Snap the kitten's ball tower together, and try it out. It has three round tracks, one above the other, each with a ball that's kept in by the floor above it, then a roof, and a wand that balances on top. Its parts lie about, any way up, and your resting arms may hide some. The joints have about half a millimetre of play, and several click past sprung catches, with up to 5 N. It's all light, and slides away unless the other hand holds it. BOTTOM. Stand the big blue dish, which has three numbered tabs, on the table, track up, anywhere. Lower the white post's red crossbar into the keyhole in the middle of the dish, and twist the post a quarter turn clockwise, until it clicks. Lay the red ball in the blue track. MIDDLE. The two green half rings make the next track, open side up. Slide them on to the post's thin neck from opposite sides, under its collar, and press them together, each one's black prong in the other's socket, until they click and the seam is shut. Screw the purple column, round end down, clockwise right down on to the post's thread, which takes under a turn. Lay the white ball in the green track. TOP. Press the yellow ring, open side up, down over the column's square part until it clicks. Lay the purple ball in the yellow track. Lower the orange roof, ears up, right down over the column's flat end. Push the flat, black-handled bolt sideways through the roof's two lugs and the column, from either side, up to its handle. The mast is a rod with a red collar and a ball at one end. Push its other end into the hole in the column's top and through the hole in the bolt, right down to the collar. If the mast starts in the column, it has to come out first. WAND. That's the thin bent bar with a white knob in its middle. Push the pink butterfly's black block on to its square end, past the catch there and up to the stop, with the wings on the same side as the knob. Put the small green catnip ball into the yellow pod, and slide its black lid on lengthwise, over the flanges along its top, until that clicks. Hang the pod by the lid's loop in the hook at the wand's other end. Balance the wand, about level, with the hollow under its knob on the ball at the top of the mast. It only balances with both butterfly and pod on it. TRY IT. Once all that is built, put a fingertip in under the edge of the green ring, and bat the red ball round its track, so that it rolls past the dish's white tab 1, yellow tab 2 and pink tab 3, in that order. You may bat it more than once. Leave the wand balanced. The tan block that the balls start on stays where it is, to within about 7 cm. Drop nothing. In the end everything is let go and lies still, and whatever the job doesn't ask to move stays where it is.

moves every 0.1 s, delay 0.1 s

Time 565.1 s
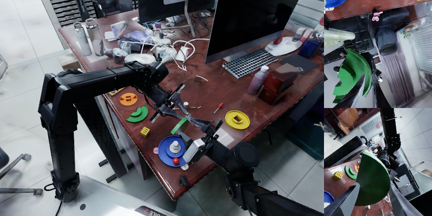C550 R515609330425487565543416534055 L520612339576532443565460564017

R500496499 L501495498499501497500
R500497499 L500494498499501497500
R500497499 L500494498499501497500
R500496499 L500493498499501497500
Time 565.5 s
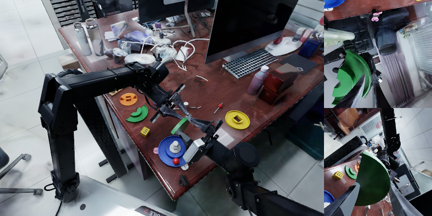C550 R515609330425487565543416534055 L520613339576532444565460565017

R500496499 L500493498499501497500
R500497499 L500493498499501497500
R500497499 L500493498499501497500
R500497499 L500493498499501497500
R500496499 L500493498499501497500
R500496499 L500493498499502497500
R500497500 L500493497499502497500
R500498500 L500494498
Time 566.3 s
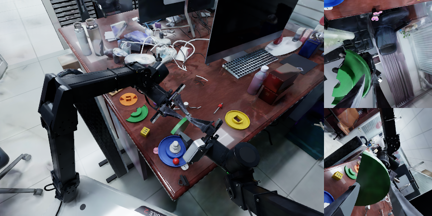C550 R514609330425487565543416533055 L520612339576531443565460565017

R501498500 L500496498
R501497500 L500496498
R500498500 L500496499
R500498500 L500496499
R501498500 L500496499
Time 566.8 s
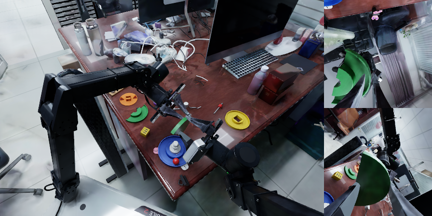C550 R514609330425487565543416533055 L520612339576531443565460565017

R500498500 L500496499
R500498500 L500496499
R501498500 L500498499
R501498500
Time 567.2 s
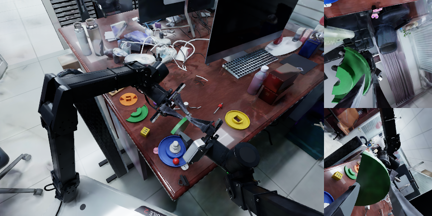C550 R514609330425487565543416533055 L520611338576530442565459564017

R500498500
R500498499
R500498500 L500500500500500499483
R500498500 L500500500500500500483
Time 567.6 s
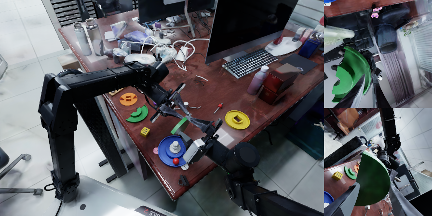C550 R515609330425487565543416533055 L520611338576530442565459564006

R500498500 L501500500500500500494
R501497500
R501497500
R501498500
R501498500
R501497500
R501497500
R501498500
R501498500
R501498500
R501498500
R501498500
R501498500
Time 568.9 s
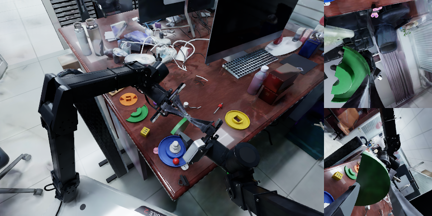C550 R514609330425487565543416533055 L520611338576529442565459564003

R500498500
R500498500
R500498500
R500498500
R500498500
R500498500
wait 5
R501499500500501500514
R501499500500500500512
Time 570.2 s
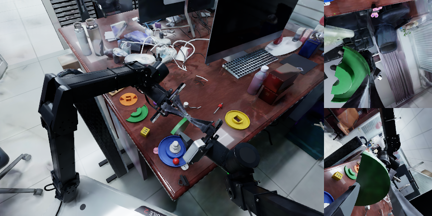C550 R514609330425487565544416533056 L520611338576529442565459564003

R500499501500500500510
R498502500
R498502499
R498502499
R503504495
R508506490
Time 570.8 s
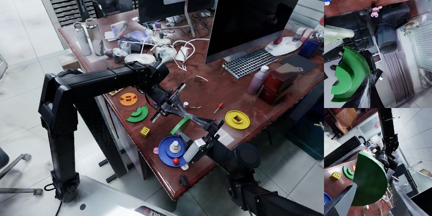C550 R515608330426485566545417532066 L520611338576529442565459564003

R516508482
R521510478 L499501502
R521508471498498499500 L496496501505501503498
R520506466497498499500 L493492501510503507498
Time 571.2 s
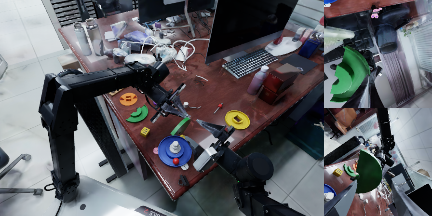C550 R523608322427484566545416530066 L520611339575532443566459563003

R517507464491498502500 L497499495519506512498
R514513465484499505500 L502510489525509515498
R510516472476500508500 L508522483530513519498
R508518478471501511500 L510527482534516520498
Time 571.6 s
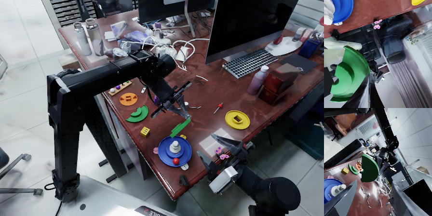C550 R530606309428486568550421536066 L521613336562561450579454542003

R506521482467502513500 L512534482537519521498
R504524482465503514500 L512538482538521520498
R503524483462505515500 L511541485538522519498
R504523483459508515500 L510542488537522518498
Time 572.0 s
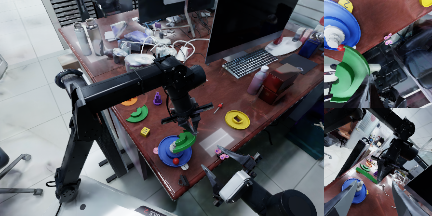C550 R532609302433499574563447556066 L528627328532591474594467497003

R502526481453512517460 L508542493535521516498
R500529479449514518460 L506541496532520515498
R498532481447520516471 L501540503525516510498
R497533482447524514490 L497540507519512507498
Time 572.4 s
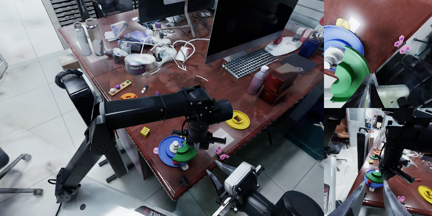C550 R531613296444527578580495560026 L530644324510599505593492463003

R497534484449530510500 L498522507510506503498
R497534486450535506500 L502502508506502499498
R496533490457540499500 L502494505503500498498
R495533493462542494500 L500495503
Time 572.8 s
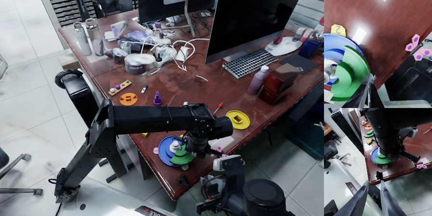C550 R527622293468566567594528517024 L529651325508599512591498458003

R494533497472544488500 L499495503
R492531500479545484500 L499495503
R490529506490542479500 L499495503
R489527510499539475500 L499495503
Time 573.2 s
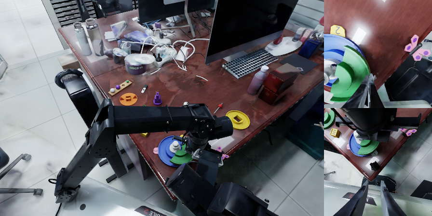C550 R520633295513585552591510461024 L530651325508599512591498458003

R487526517509531473500 L499495502
R486524522516525472500 L499496502
R486520527521516476500 L499497501
R487517530523509478500 L499498501
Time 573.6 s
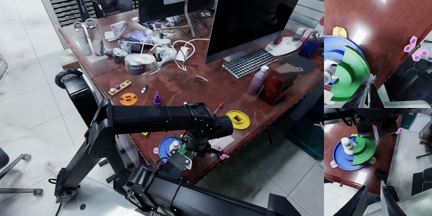C550 R509644304552566555574497433024 L529650326509599513591498458003

R487515532521503482500 L499498501
R488515532518499484500 L499498501
R490514532509498489500 L499498500
R493514533502499492500
